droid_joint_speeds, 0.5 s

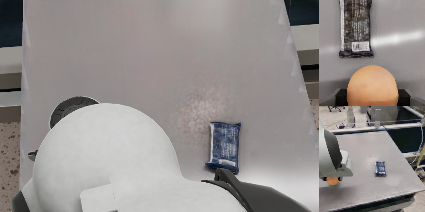R joints 9 15 12 -153 -10 168 74, 378 159 69, 0 1 -100, 1 -100 -1, 54. Camera 156 31 908, 41 4 -91, 9 -100 0

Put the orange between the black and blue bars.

[-0.19, 0.07, -0.03, 0.14, 0.02, -0.07, -0.23, 0.37]
